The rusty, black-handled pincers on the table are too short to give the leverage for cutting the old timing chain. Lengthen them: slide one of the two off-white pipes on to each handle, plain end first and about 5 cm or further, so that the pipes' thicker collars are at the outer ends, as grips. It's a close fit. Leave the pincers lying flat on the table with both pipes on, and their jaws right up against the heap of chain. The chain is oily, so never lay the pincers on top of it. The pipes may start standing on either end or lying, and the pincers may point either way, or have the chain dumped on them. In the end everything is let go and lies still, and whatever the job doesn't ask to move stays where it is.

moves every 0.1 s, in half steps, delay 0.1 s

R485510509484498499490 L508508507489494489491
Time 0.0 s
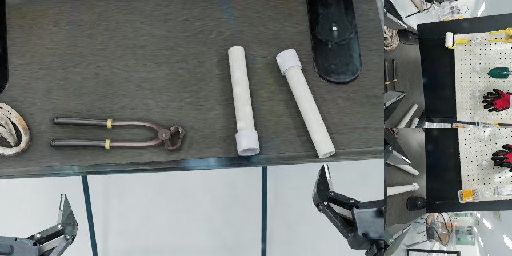C567 R551700330487506599599506513107e567659202 L442693316505502600600507495106e443657185

R469518520470498498490 L513516515476490476491
R448518532454496497476 L526520524465484461476e502500500
R433528539440496496481e538506557 L534524528455480453481e493506516
R424518551436496495476e533512603 L544520533453480451471
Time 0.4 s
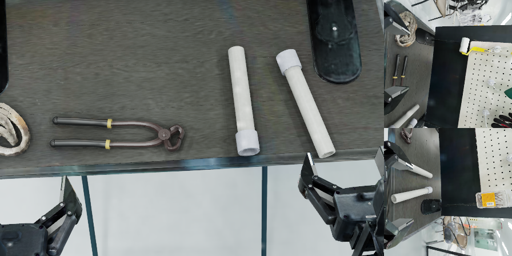C567 R544708334487534593599509511089e566659204 L444699319497524597599485507089e444657186

R416514556434490493485 L541516539453478451480
R417512562434492495485 L539516543455472453475e492524582
R415510568434494497491e432484700 L535516547455468455484e485522599
R427500573444498498494e436460694 L535520547455466459483
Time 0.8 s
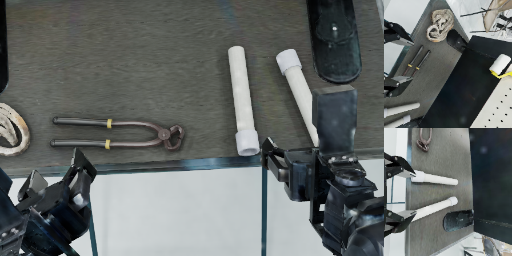C567 R529719339486577562599510510067e564660229 L452706324494559580583458537058e445660197

R443502568452498495500 L533524546455462463490
R452500551464498497500 L537524545456456465490e498502614
R465496540474498498500 L537524545456452469494e494494618
R484496523486500497500 L537526543454452475500
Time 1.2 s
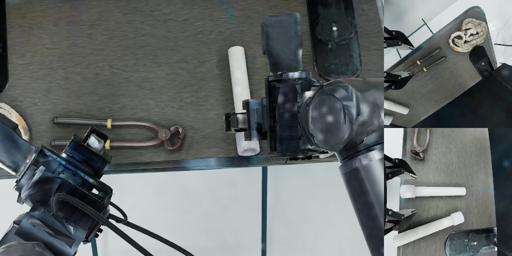C567 R518722348487593533599511508063e555651260 L459713331494585553552458574043e445662219

R497492516 L535524543453450479500
R498494506e519492511 L537520541459452479500
R498498502e524494508 L531516540463456483500
R512502505 L522510532471468490500
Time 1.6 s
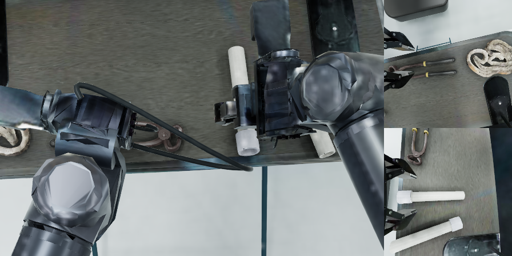C567 R516721350487595530599512507063e555646267 L466720337497598519515481597041e446657242

R508500505 L512502527480478495500
L505500514490490497500
Re516498503 L499498508
Re514498503
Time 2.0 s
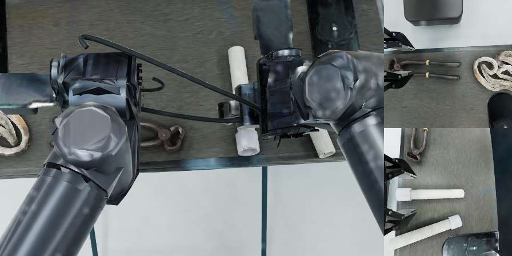C567 R516721350487595530599511507063e556645267 L468721340499600506501494600041e447650256

R510502501
hold
hold
hold
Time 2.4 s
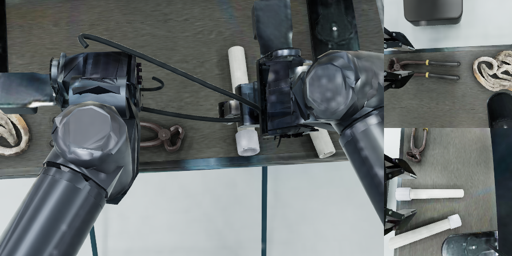C567 R517721350488595530599510508063e557645268 L468721340499600506501494600041e447650256

hold
hold
hold
R497522510500500500491 L500520502500502500486
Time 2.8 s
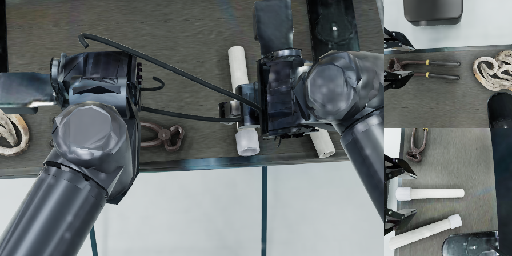C567 R517722350488595530599510507063e558645268 L468721340499600506501494600041e447649256

R495542520502500500491 L500542504500502500486
R493544520500498500487 L496548502500502500485
R489538515500498500492 L496542504500502502492
R491532515500500500490 L498536504500502502495
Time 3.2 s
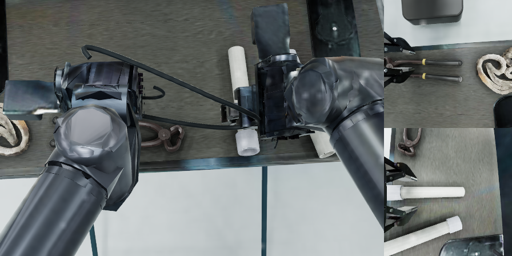C567 R517729354488594531599511507051e555641272 L468729341500600507502493600025e447648258

R489530511500500500493e474464534 L496532504
R491516507500498500460e484474523 L496518502
R506502506500496496460 L494504502
R498496502500500500467
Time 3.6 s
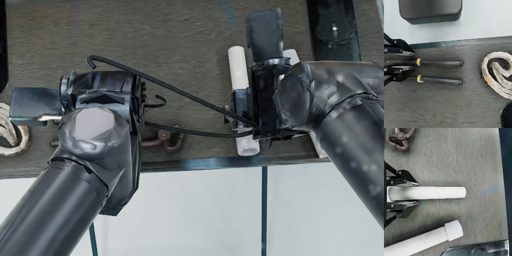C567 R516735355488594531599510508030e551637276 L468734341500600507503493600022e448645262

R492498499500500502475
R492500499500500502475
R494500498500500502475
R496498500
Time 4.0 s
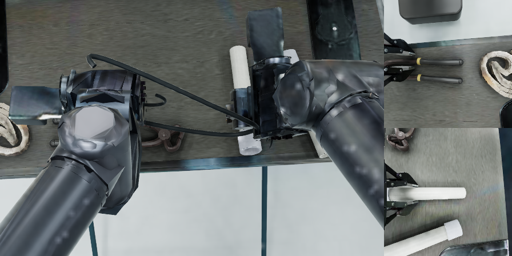C567 R516734356488594531599511508026e551636276 L468734342500600507503493600022e448645262

hold
R504502498
hold
hold
L500504500
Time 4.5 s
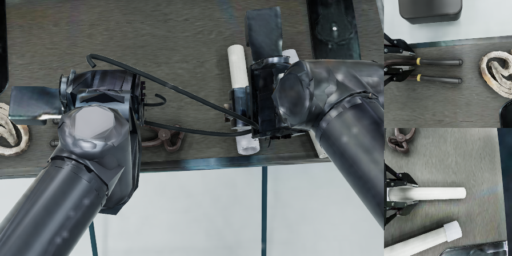C567 R515734356487594531599511508026e551637276 L468734342500600507503493600022e448645262

L500506500
L498506500
L500504500
L500504500
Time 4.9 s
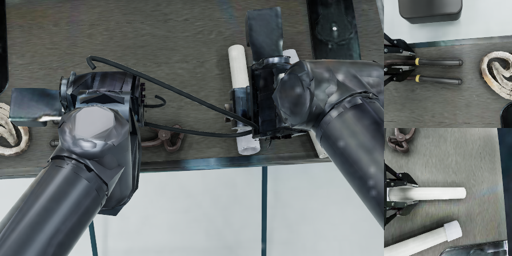C567 R515734356487594531599511508026e551637276 L468735341500600507503493600022e448645263

L500504502e493490512
L500504502e493490512
L492502503
L496506500
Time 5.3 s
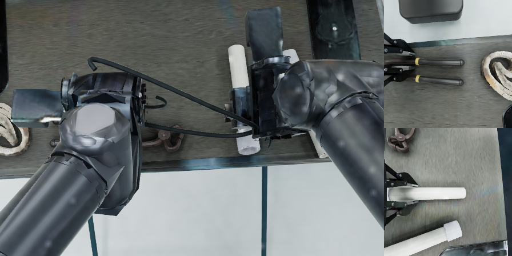C567 R515734356487594531599511508026e551637276 L468736342500600507503493600022e447643264

L498506500
L500508498
L500500500
L500500500
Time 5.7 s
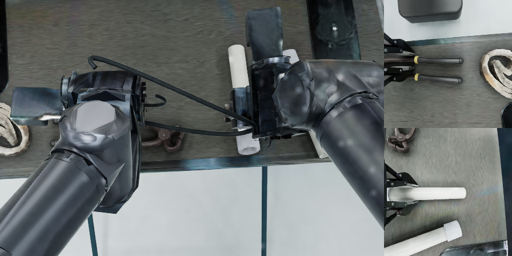C567 R515734356487594531599511508026e551637276 L468736343499600507503493600022e448643265

hold
hold
L502502498500500500478
L502502498500500500478
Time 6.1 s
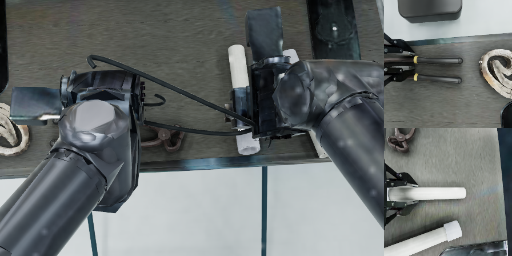C567 R515734356487594531599511508026e551637276 L468736343499600507502493600018e448642265

L502500498500500500487
L502500498500500500492
L502500498500500500492
L500500500500500500492
